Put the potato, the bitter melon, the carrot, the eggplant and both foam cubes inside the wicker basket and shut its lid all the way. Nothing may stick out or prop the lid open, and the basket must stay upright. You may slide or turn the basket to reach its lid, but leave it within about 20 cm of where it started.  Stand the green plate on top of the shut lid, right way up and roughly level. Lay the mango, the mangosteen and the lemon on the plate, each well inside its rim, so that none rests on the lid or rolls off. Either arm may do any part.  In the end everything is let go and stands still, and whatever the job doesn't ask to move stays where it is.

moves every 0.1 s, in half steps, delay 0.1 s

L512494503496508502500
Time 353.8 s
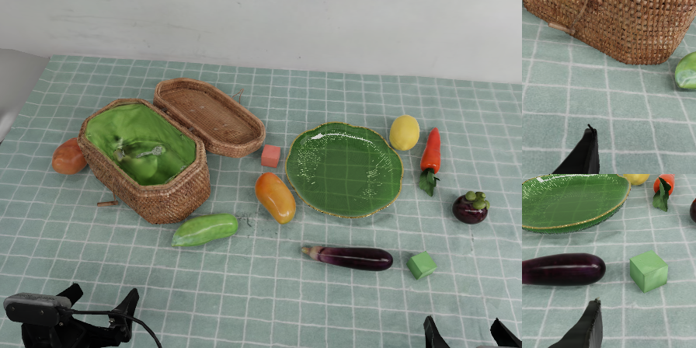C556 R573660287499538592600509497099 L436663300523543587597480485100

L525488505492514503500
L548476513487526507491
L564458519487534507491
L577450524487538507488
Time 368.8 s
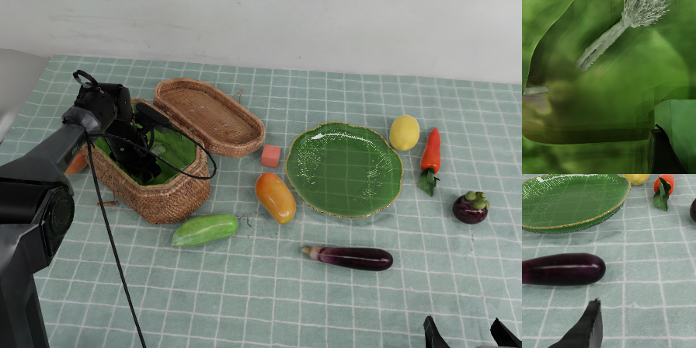C556 R573660287499538592600509497099 L435679366500600506579503438049

L500506498
hold
hold
hold
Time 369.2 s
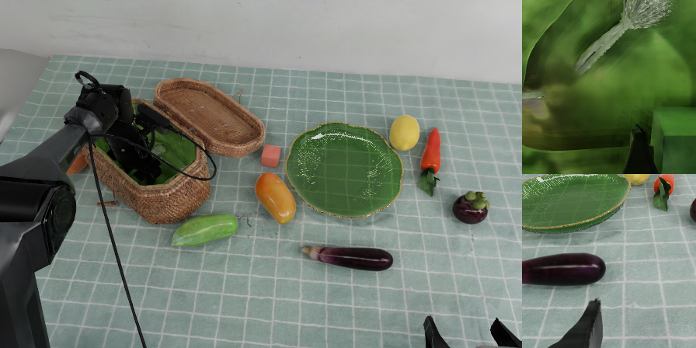C556 R573660287499538592600509497099 L435680367500600505578503438052

hold
hold
hold
hold
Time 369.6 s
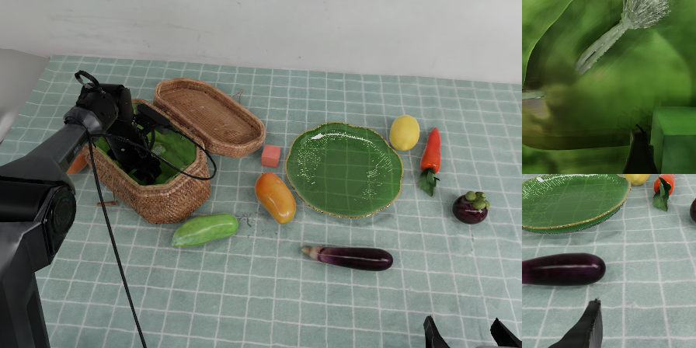C556 R573660287499538592600509497099 L435680367500600505578503438052

L503476506506500499500
L507452511514500499500
L516414520524502497500
L523382528534504496500
L541370528536516496500
L563372523536528496500
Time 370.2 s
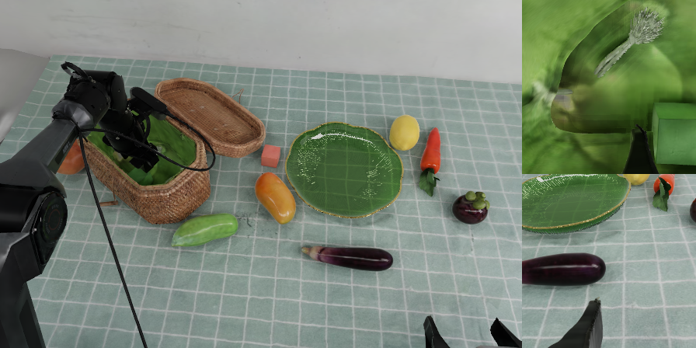C556 R573660287499538592600509497099 L437665371502598519578511438052

L576394514530536497505
L579414506524540497505
L583434503520542498506
L587446501518544498500
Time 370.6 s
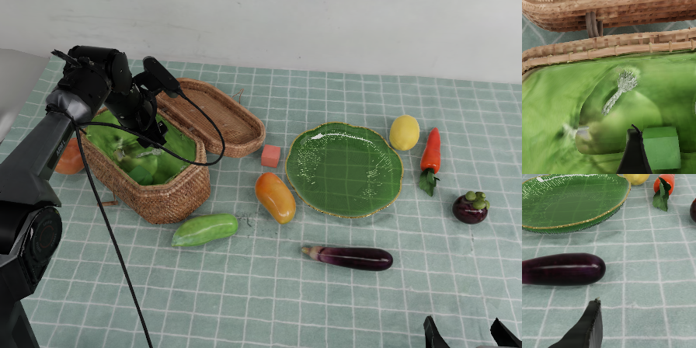C556 R573660287499538592600509497099 L447651373507595532563521425058

L593456500516546500505
L597460500516548500500
L599470501514548500505
L601482501512548501500
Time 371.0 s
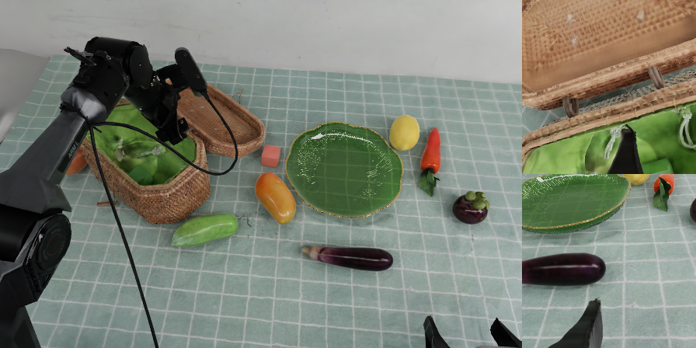C556 R573660287499538592600509497099 L461645373514592537541528413064

L601500503508548501500
L599510501506550501500
L597520502506550503500
L595526502506550503500
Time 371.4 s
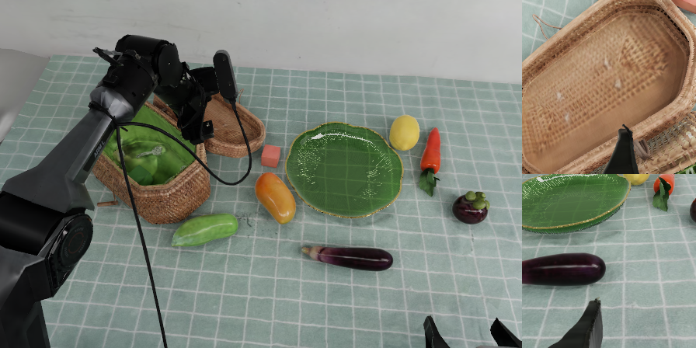C556 R573660287499538592600509497099 L475646375522591535515533407065

L591534502506548503500
L583534503504544504500
L565524503504532502500
L555518502504526500500
